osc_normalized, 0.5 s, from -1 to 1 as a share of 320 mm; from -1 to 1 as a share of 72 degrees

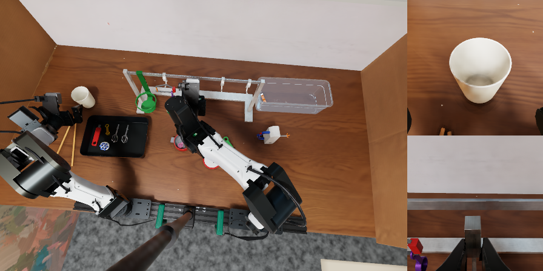R 409 27 246, 95 2 -32, 3 -100 1, 11. L 361 534 118, 86 6 -50, 7 -100 0, 93. Camera 17 -44 871, 34 2 -94, 10 -100 1

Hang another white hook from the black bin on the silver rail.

[0.001, 0.000, 0.001, 0.000, 0.000, 0.000, 1.00, 0.001, -0.001, 0.000, 0.000, 0.000, 0.000, -0.99]
